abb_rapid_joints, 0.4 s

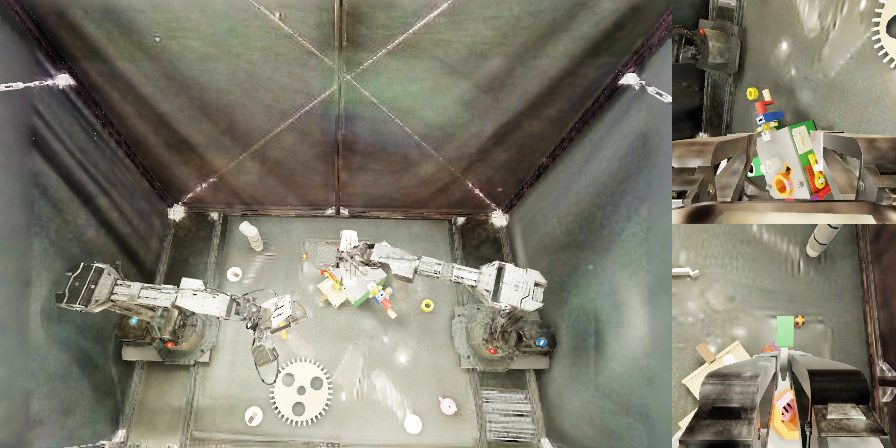R joints -21 7 8 -1 37 -25, 179 20 197, 22 57 -79, 96 1 28, 5. L joints -7 -23 23 9 47 67, -15 84 297, 3 -68 -73, -20 71 -67, 42. Camera -223 0 1250, 44 0 -90, 2 -100 1
T_ROB_R: MoveAbsJ [-20.6,7.3,7.6,-1.1,36.5,-25.1], vmax, fine, tool0;
T_ROB_R: g_MoveTo 4.6;
T_ROB_L: MoveAbsJ [-7.4,-23.0,22.5,8.9,47.4,66.8], vmax, fine, tool0;
T_ROB_L: g_MoveTo 41.8;

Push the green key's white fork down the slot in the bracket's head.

T_ROB_R: MoveAbsJ [-9.3,-10.7,22.3,-5.1,30.3,-31.7], vmax, fine, tool0;
T_ROB_R: g_MoveTo 0.0;
T_ROB_L: MoveAbsJ [-7.5,-15.4,19.7,11.9,32.0,93.0], vmax, fine, tool0;
T_ROB_L: g_MoveTo 41.5;
